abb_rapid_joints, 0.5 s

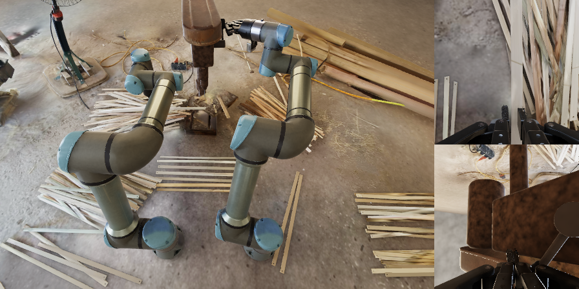R joints 77 -62 62 -155 -30 -21, 816 -25 578, 63 75 -21, -76 65 1, 0. L joints 88 -72 82 -99 -90 84, 616 321 233, 0 0 -100, 100 8 0, 14. Camera -167 9 1072, 55 -2 -83, 1 -100 3
T_ROB_R: MoveAbsJ [77.0,-62.1,61.7,-155.4,-29.9,-20.7], vmax, fine, tool0;
T_ROB_R: g_MoveTo 0.3;
T_ROB_L: MoveAbsJ [88.2,-72.3,81.8,-99.3,-90.5,84.2], vmax, fine, tool0;
T_ROB_L: g_MoveTo 13.8;

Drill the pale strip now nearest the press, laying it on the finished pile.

T_ROB_R: g_MoveTo 0.0;
T_ROB_L: MoveAbsJ [88.1,-72.6,81.4,-98.9,-90.4,92.5], vmax, fine, tool0;
T_ROB_L: g_MoveTo 0.4;
